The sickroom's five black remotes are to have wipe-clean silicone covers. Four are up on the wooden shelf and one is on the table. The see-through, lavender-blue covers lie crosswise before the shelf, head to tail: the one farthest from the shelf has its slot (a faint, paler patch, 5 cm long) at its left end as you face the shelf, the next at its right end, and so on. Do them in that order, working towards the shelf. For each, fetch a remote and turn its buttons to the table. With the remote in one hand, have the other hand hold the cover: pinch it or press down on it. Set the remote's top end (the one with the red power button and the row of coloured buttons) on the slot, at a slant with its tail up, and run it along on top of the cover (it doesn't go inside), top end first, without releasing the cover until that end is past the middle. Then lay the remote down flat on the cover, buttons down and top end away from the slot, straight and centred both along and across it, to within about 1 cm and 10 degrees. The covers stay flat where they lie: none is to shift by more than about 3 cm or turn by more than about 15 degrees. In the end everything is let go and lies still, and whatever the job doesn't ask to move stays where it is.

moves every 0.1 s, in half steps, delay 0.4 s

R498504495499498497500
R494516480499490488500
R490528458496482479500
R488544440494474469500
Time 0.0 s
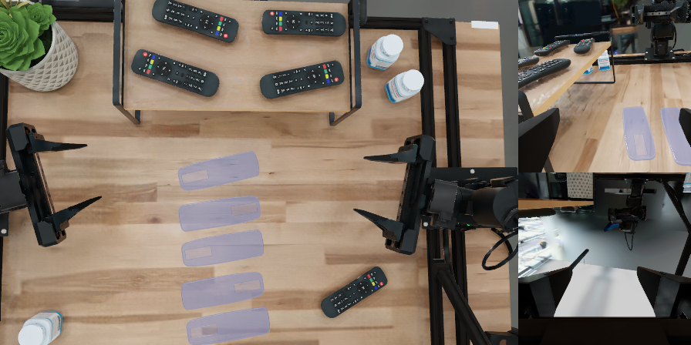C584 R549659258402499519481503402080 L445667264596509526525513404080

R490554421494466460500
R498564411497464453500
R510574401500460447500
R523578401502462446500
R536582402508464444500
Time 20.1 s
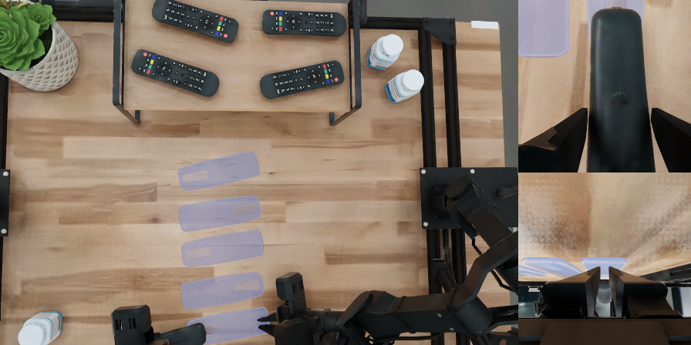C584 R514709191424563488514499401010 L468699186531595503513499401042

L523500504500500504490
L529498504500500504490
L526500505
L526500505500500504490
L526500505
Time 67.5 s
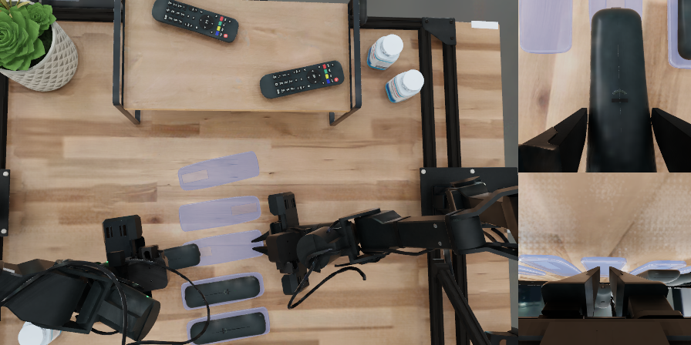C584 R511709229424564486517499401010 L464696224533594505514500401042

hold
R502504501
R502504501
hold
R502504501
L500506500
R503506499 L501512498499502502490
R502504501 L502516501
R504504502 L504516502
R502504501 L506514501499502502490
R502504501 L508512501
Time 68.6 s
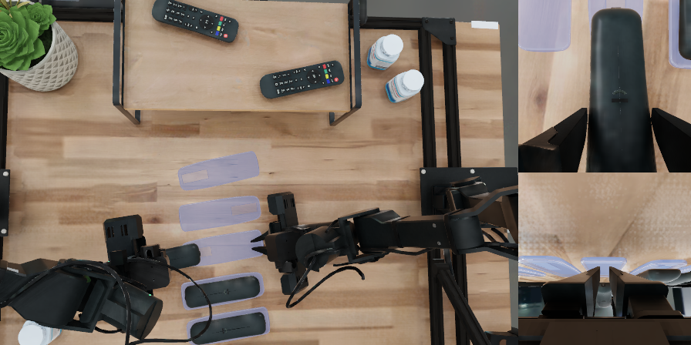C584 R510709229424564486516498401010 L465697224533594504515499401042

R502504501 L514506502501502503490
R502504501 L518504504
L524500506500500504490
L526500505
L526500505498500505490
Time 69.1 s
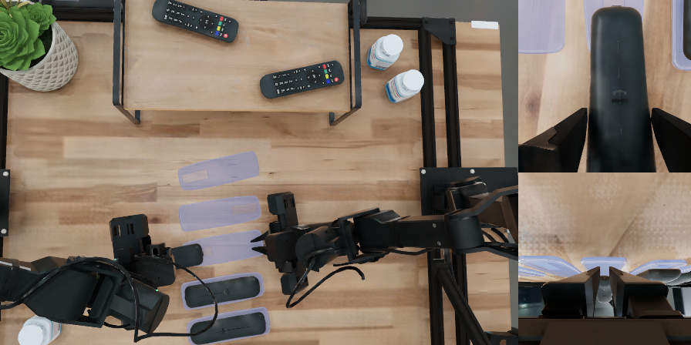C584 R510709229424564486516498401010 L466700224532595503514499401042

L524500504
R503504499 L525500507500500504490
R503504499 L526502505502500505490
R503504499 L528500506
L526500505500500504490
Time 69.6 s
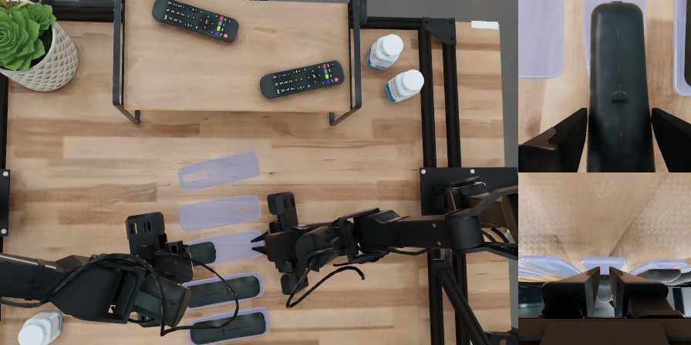C584 R510709229424564486516498401010 L472700225528596502514498401042

L526500505
R502504501 L526498505500500504490
L528498506
L528500506
R508494501 L527506503501500492490
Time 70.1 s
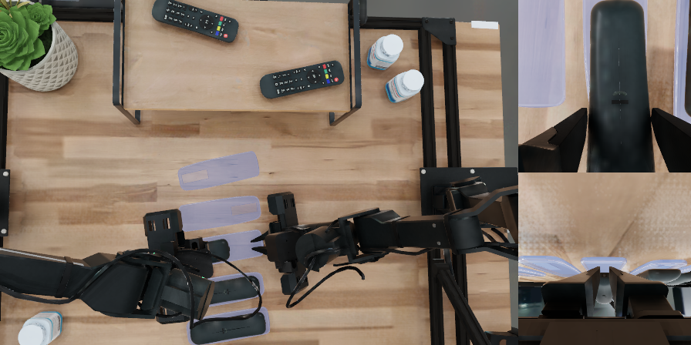C584 R510709229424564486516498401010 L479700226525597503514499401042

R514486502 L526508505502500486490
R519480502 L526512505504500477490
R514474502 L524516506505500474490
R514474502 L520518505505498469490
R514474502 L519516502505500469490
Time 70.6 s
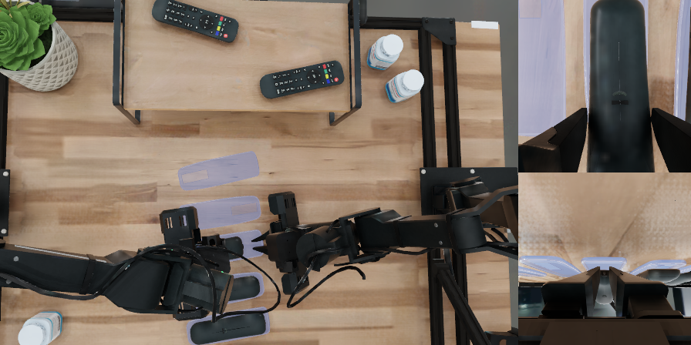C584 R512708230425565487516499401010 L487701227528596503514499401042

R514474502 L514514504504500476490
R514474504 L510510502503500484490
R508484501 L504510502502500490490
R502494501 L504510502501500492490
L502506501502500496517
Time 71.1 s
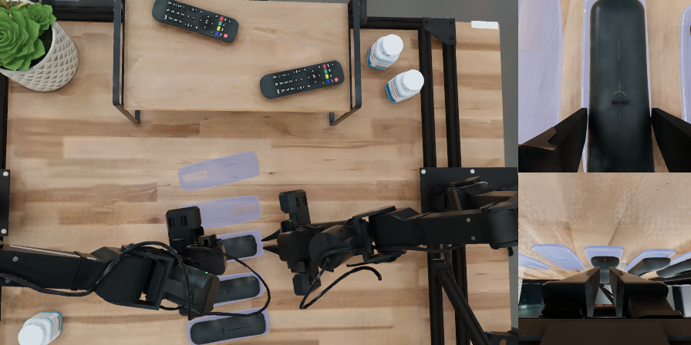C584 R516703230425565487516498401010 L491706228548587506514499401042

R498496499 L500502500500500500517
R498496499 L500500500500500500515
R498496499
hold
hold
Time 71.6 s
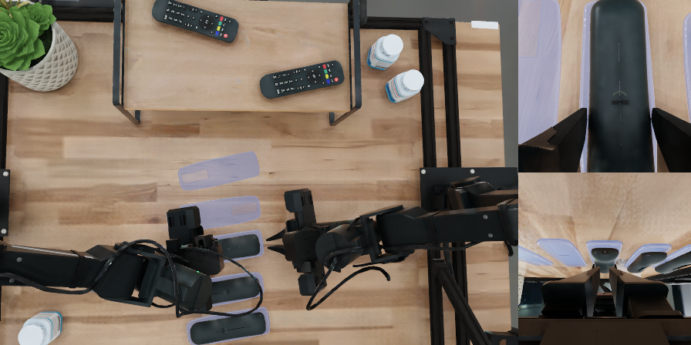C584 R517701230425565487516498401010 L492708228555583507514500401049

hold
R500482500503498503500 L498482504
R500464504506498505500 L496464509500504500500
R500456511517494512500 L497450521501510498500
R498456519525488518500 L500448529502514496500
R499464522530486520500 L500452533503516497500
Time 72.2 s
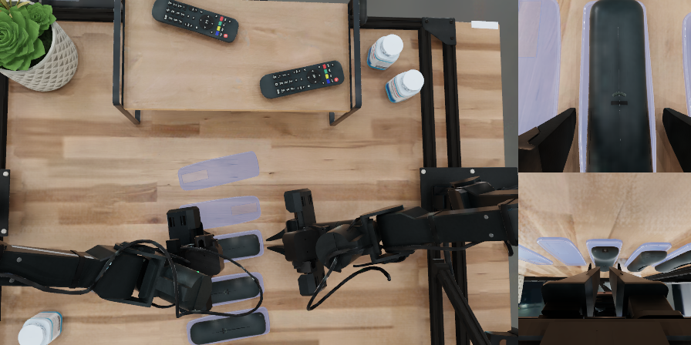C584 R517700230425564487516498401010 L492707228555583507514500401058

R499470522532486521500 L500458535503516497500
R498474519532486521500 L498462534503516497500
R499472522532486521500 L500462535502516495500
R499472522532486521500 L500462535502518496500
R500472520531486523500 L498464534503518497500
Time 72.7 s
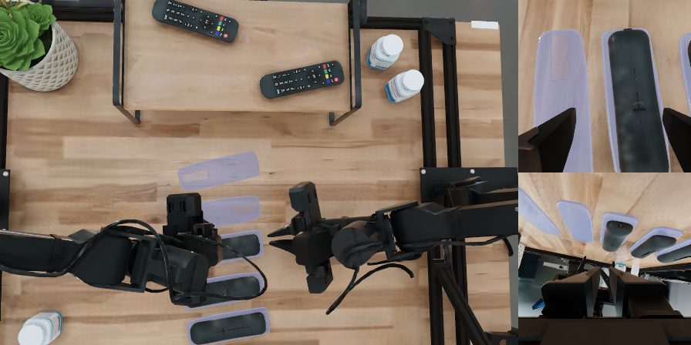C584 R517689234417555491524522405010 L492695235556583502503500400058

R498472519530486520500 L498464534503516497511
R498472519530486520500 L500462535502516496511
R500474520532486521500 L498462534502516496506
R501472518531484523500 L500462535503518497500
R500470520531484523500 L499462532503518497500
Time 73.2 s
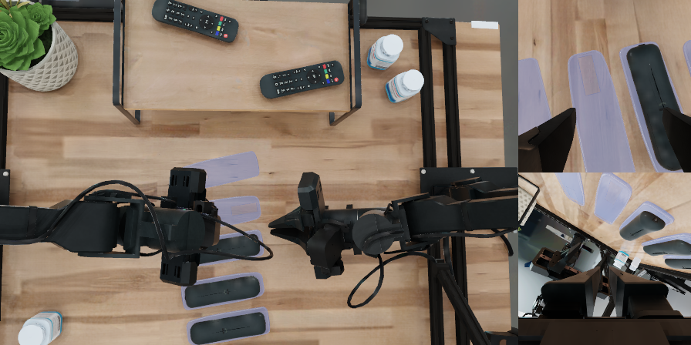C584 R516683239409541494528549417010 L492687243558581495490502401060

R501472518532486521500 L498462534503518497500
R501474518530486520540 L500462535502516496500
R499474517530486520540 L500460533502516495500
R499474517532484521540 L498460534503516497500
R501474518532484521536 L498462534503518497500
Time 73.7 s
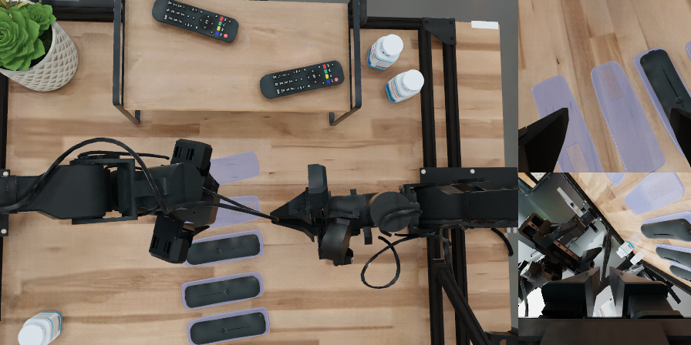C584 R516676244404526491525574438010 L492678251559580488475503403068

R503474519532486521524 L499462532503518497500
R501474518530486520510 L498466534502516496500
R502474516530486520500 L498464534502516496500
R499472517532484521500 L498464534503518499500
R499474517532486521500 L499462532503518497500
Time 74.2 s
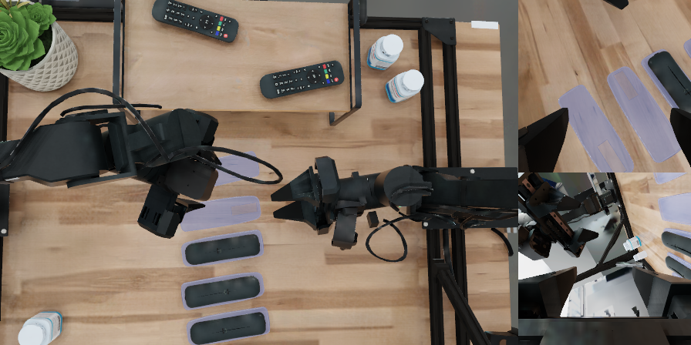C584 R516669248402511484516592463073 L492669260558579480462505408068

R499472517531484523500 L499464532503516497500
R501474518530486520500 L498464534502516496500
R501474518530486520500 L498462534503516497500
R501480512525488518500 L499470526502514496500
R500484511520490514500 L500476520501510498500
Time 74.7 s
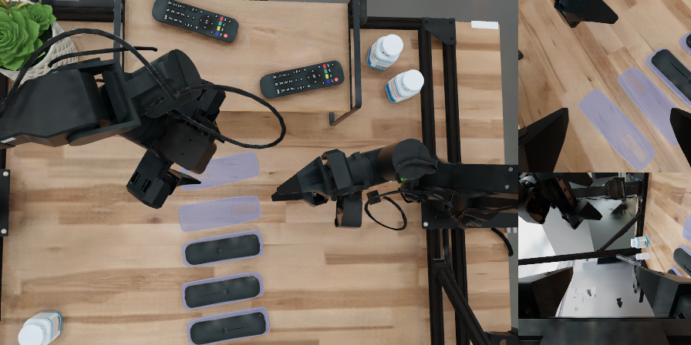C584 R516662253404499473501600491078 L492659268557578472449507414068

R499488506514492508500 L501486513500508500500
R499490506510496507500 L500486511503506499500
R500498504 L499494506
L499496502
hold
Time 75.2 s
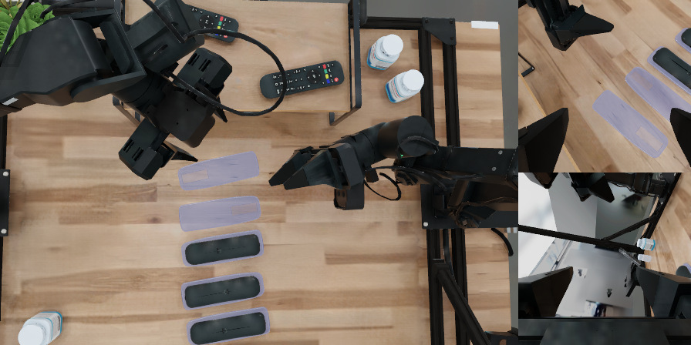C584 R516657257408491461485598513078 L492652275555577466439508421068

hold
hold
hold
L507506529497494501500
L517522602495476502500
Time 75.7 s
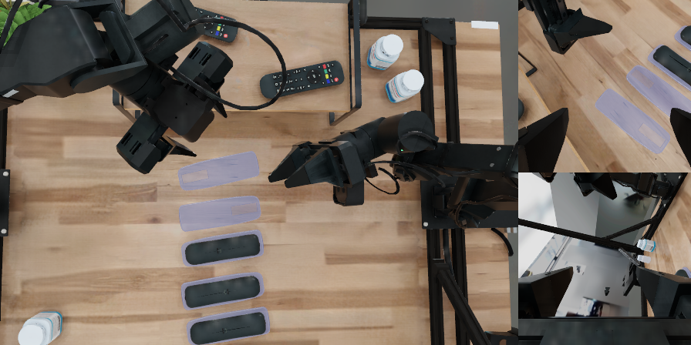C584 R516656257409491460484598514078 L492651276554577466438509422068

L518542688493456501500
L501558740491446500500
L478562729489450500500
L472546654491466500500
L486520564497486501500
L500502511
hold
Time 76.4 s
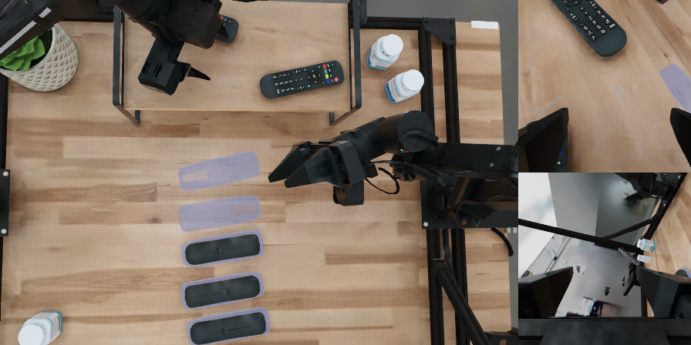C584 R516656258409491460484598514078 L492663320563576481468503405068

hold
hold
hold
L502508501
L505516498
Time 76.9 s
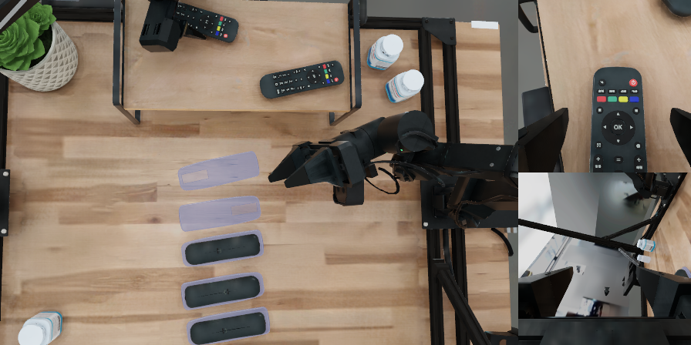C584 R516656258409491460484598514078 L490665327563576484474501403068

L505522498
L504522500
L506520501
L506520501
L504518500
L502510501
L500506500
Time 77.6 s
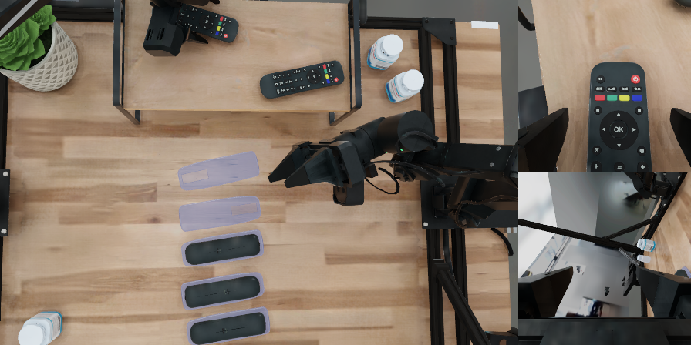C584 R516656258409491460484598514078 L491670327563576484474502404068

L500506500
L500502500498500499460
L500500500498500499460
L499498502498498499460
L499502502500500500460
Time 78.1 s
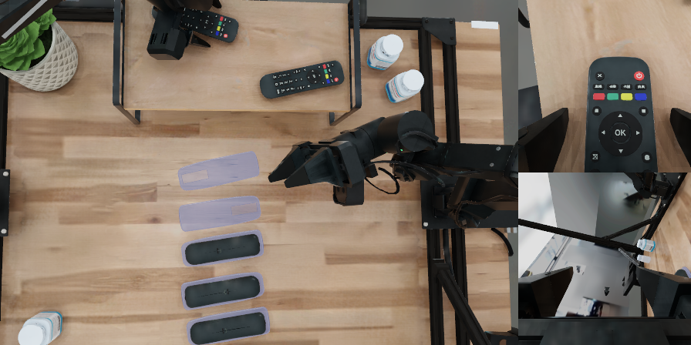C584 R516656258409491460484598514078 L492673327563576484474502404068

L499500502500500500460
L500500500500500500460
L497486501
L493476501
L491464500
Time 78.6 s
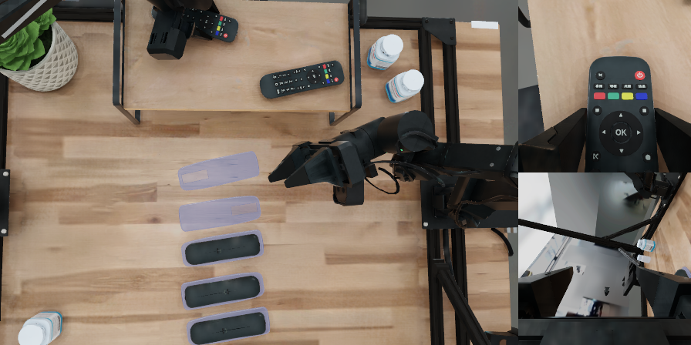C584 R516656258409491460484598514078 L492673327564575484474501403043

L489454500
L489456500
L492464499
L496482500
L497496501
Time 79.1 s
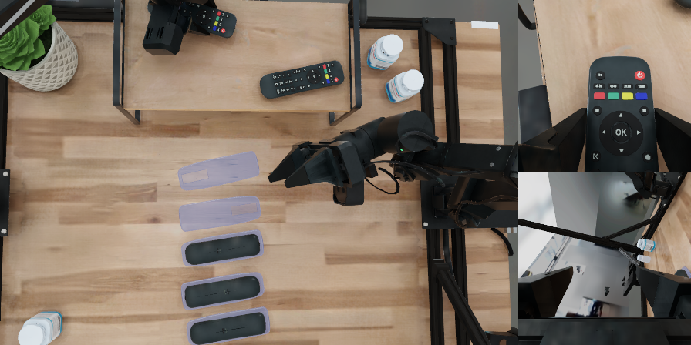C584 R516656258409491460484598514078 L491667327563576484474501403043

hold
hold
hold
hold
hold
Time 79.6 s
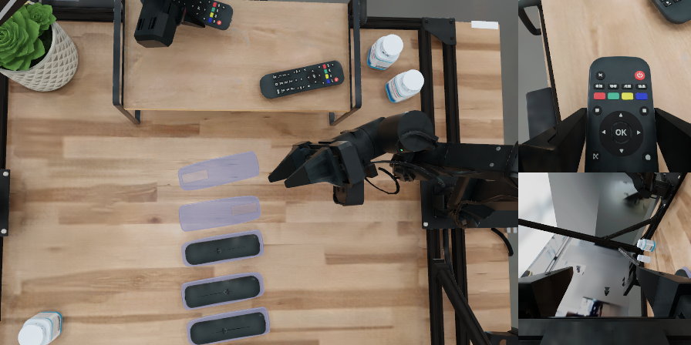C584 R516656258409491460484598514078 L489662328564575484474501403043

L502498495501502498490
L512498483504510495490
L523498469510522492490
L535498452515534487490
L542496436520542480490
L547494420524550476490
L547494410528554471490
L547494396532560468490
L543494386532564464490
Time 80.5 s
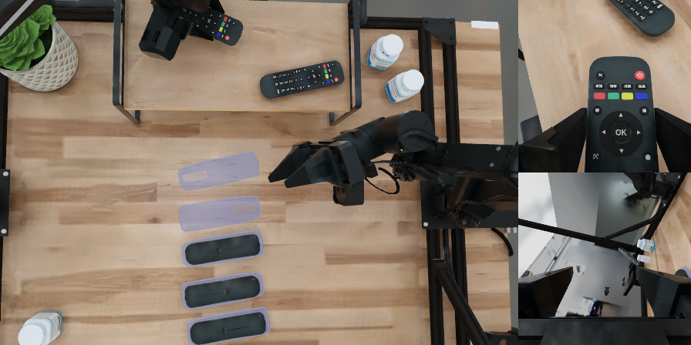C584 R516656258409491460484598514078 L494661320566572478458511410043

L535494378533564460490
L526492374533564456490
L516494373532562453490
L506494371530562452490
L499496377529558451490
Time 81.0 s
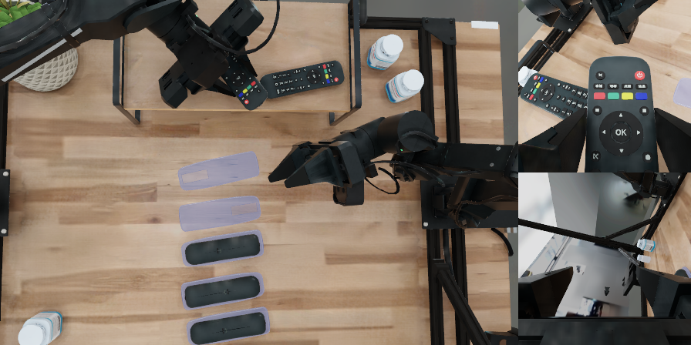C584 R516656258409491460484598514078 L506660295569560459429546447043

L489494383526554452490
L483494391523548453490
L478496407519542458490
L477498419515536463490
L477498435511530470490
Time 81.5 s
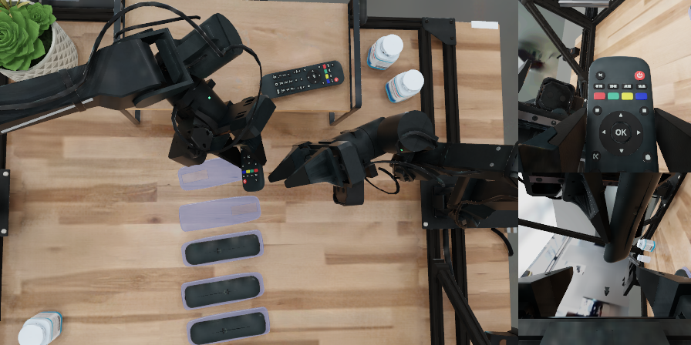C584 R516656258409491460484598514078 L508658263563545436442581500043

L482500452508522477490
L490500474504512486490
L496500489501504494490
hold
hold
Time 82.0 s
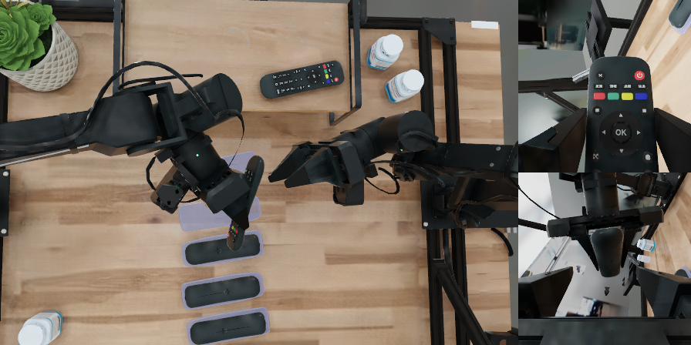C584 R516656258409491460484598514078 L503657242552535422476594526043

hold
hold
R492500494506498501500
R482500485513496501500
R477498483514498502500
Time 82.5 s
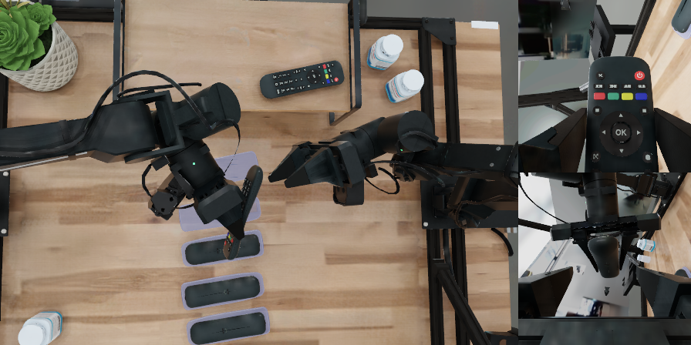C584 R516656258409491460484598514078 L502657239551533421481594527043

R476498485513498501500
R478498486510498502500
R477500487510498502500
R475500487508500501486
R475498487506500501486
R476498485503500499491
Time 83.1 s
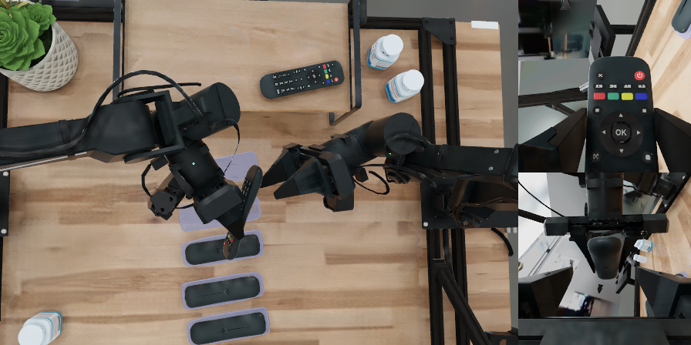C584 R511656254410494457482595524078 L502657239551533421481594527043

R477498487
R485500495500500500460
R494500499502500501460
R500498500502500501460
R501498498500500500460
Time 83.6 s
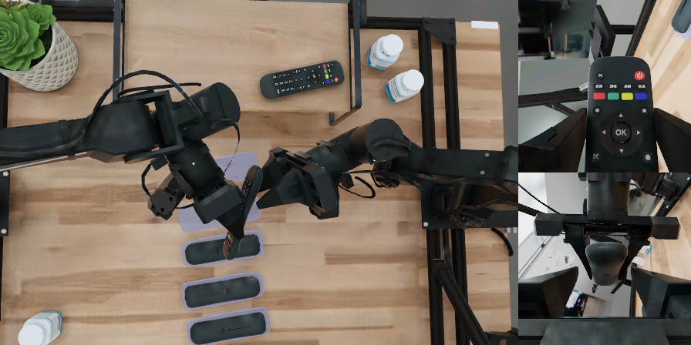C584 R506656251410495456482594528065 L502657239551533421481594527043

R500498500499500502460
R500500500499500502460
L499500502499500502521
L500502500502500501521
L500500500500500500519
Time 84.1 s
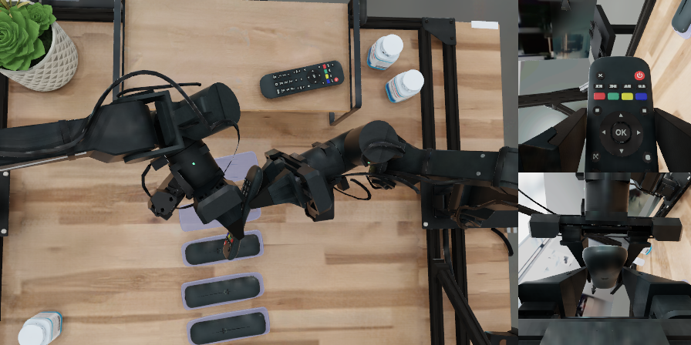C584 R505656250410496456482594528042 L502657239551533421481594527043

hold
hold
hold
hold
R508506501496502494490 L497498507
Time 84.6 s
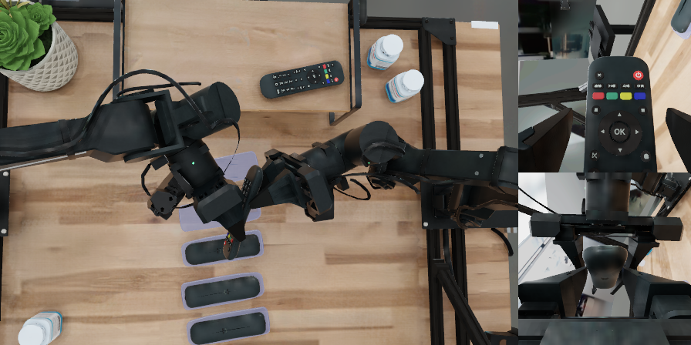C584 R505656250410495456481594528042 L502657240551533421481594527062

R513508506493506492490 L492498514499498502500
R517512506488512488490 L485498518497492503500
R520516509483516484490 L483500519493490506500
R521520507480518480490 L484508517487486509500
R520520505479520479490 L484512517484482510500
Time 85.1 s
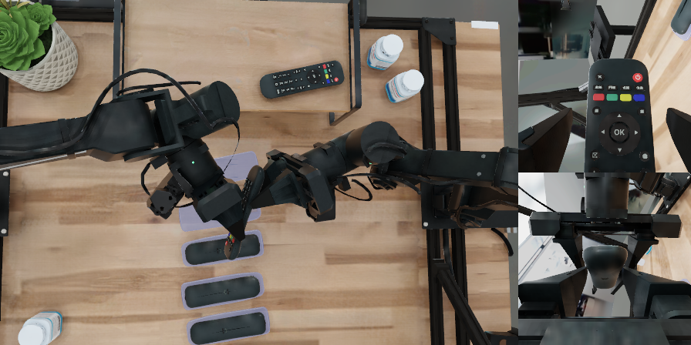C584 R506657250410496457483595527042 L502657240551533421480594527063

R520520505479522479490 L483516512482478511500
R517522506478524477490 L484518510481476513500
R515520505476522476490 L485522509480474515500
R514522502475522478490 L487524505478474514500
R514522502477522479490 L488524503478474514500
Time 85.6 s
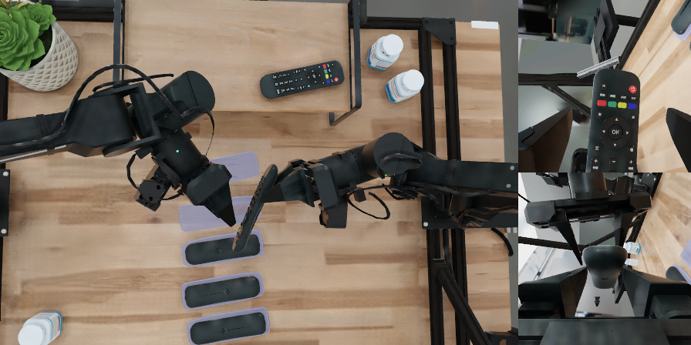C584 R511661252404505471502599513042 L498658245558530424472595515063

R513522501477522479490 L488524503478474514500
R512520503477522479490 L488524503478474514500
R510520502479522479490 L488526501478474514500
R509516500479520479490 L491526500478474514460
R509516500479520479490 L491526500478474514460
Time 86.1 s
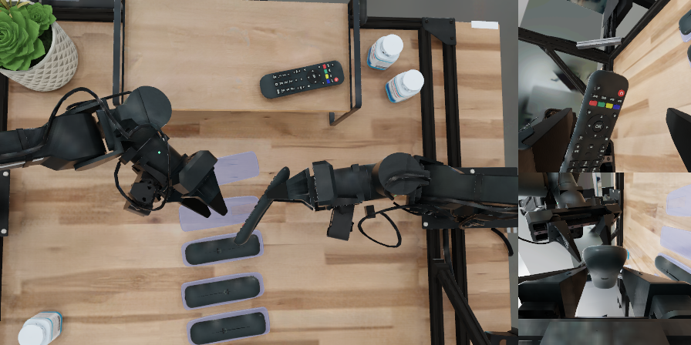C584 R514667252403521488522597490042 L494664246571526435459591491063

R510518502479520479490 L491524500478474514461
R509516500480520480490 L491526500478474514480
R509518500480518480490 L491526500478474514492
R509516500481518483490 L491528500478474514500
R507516499481520483490 L492526499478474514500
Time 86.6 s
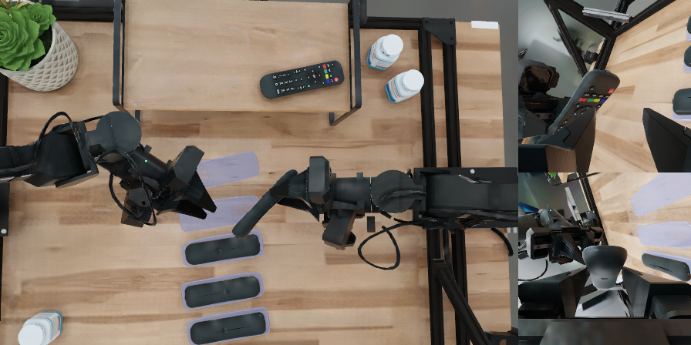C584 R517672252408539500537586465042 L491671247582526450452580463019

R507518499480520482490 L492526499479474512500
R507518499480518482490 L492528499479474512500
R507518499482518481490 L491526500479476512500
R507516499482518481490 L492526499478476514500
R507516499481518483490 L492530499478476514500
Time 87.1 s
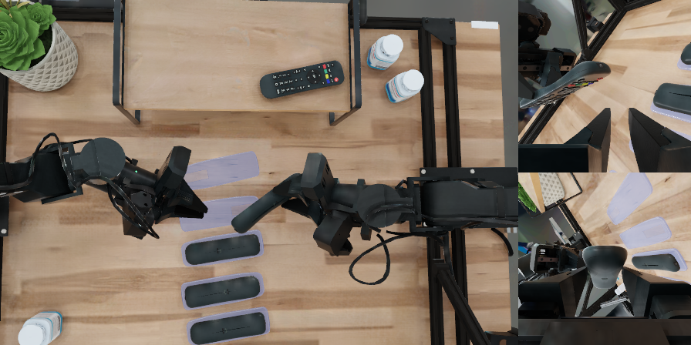C584 R519676252415553507542574447042 L489677247588529463454567442012

R507516499481516483490 L493528497479476512500
R507516499481516483490 L492528499481476513500
R505516498483516484490 L492528499481476513500
R505518498483516484490 L494528499479476512500
R505516498483516484490 L493530497479476512500
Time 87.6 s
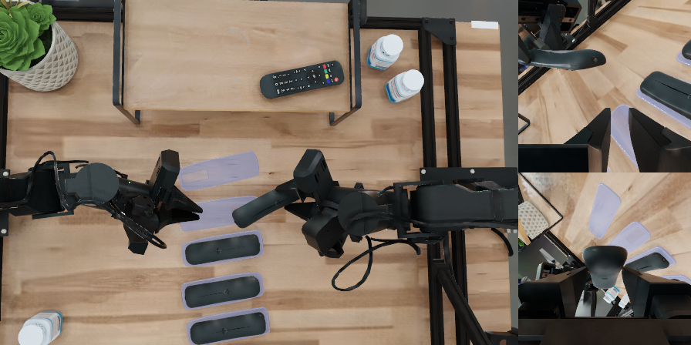C584 R521681252428568510542555428042 L486685247591535479463549421012

R508516497481516483490 L493532497481478513500
R506516496483516484490 L493530497481478513500
R505516498483516484490 L493530497481478513500
R505516498483516484490 L494528499482478511500
R505514498484514486490 L494526499483480512500
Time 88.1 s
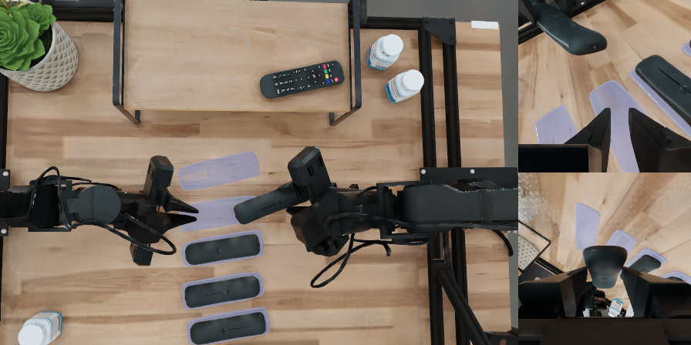C584 R523686251440580508538537415042 L484692246590543492477532408012

R503510497491510491490 L496516498489486506500
R501508498491508491490 L496516498490488507500
R502510496489508491490 L496518498490486507500
R505512498490510489490 L498518499488486508500
R503510499491508491490 L497516497489488506500
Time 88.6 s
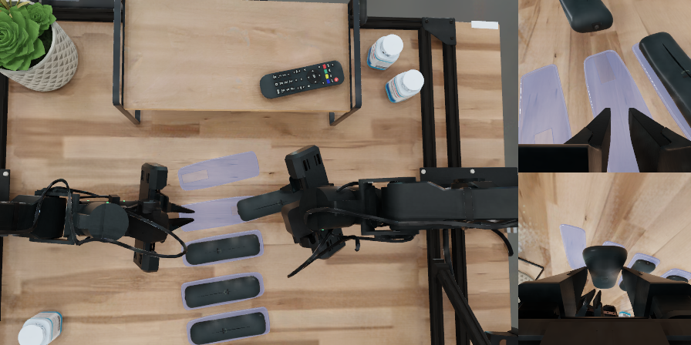C584 R524689251451587505531522408042 L482698246586551501490518402012

R501508498492508494490 L496516498490490507500
R503508499492508494490 L498514499493490506500
R503506499494506493490 L498512499494492504500
R500502500497502497490 L498506499495494502500
R500502500497504497490 L499506497495496502500
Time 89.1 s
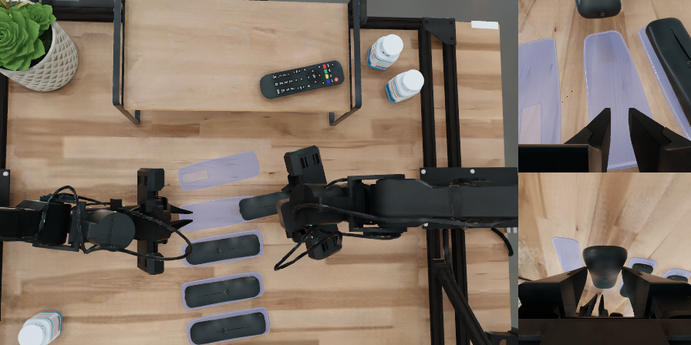C584 R525692251458591501525513404042 L481702245583556505500510401012

R501504498495504496490 L500508500495494502500
R501506498495504496490 L500510500497494503500
R501504498495504498490 L500508500497494503500
R501504498495504498490 L498508499497494503500
R500506500495504496490 L497510501494494504500
